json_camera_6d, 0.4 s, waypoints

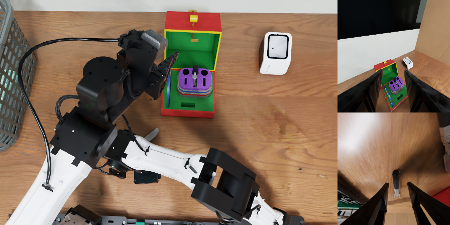R -39 168 843, 27 34 90, -4 -93 36, 39. L -8 -127 581, 59 -67 45, 80 57 -20, 44. Camera 893, -1 -35 -94
{"right": {"position": [-0.039, 0.168, 0.843], "rotation": [-0.962, 0.131, 0.241, -0.037, -0.933, 0.358], "gripper": 0.039}, "left": {"position": [-0.008, -0.127, 0.581], "rotation": [0.119, -0.474, -0.872, 0.800, 0.566, -0.199], "gripper": 0.044}}

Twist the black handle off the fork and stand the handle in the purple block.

{"right": {"position": [-0.022, 0.184, 0.877], "rotation": [-0.960, 0.146, 0.238, -0.049, -0.927, 0.371], "gripper": 0.040}, "left": {"position": [-0.008, -0.127, 0.581], "rotation": [0.117, -0.476, -0.872, 0.800, 0.565, -0.201], "gripper": 0.044}}
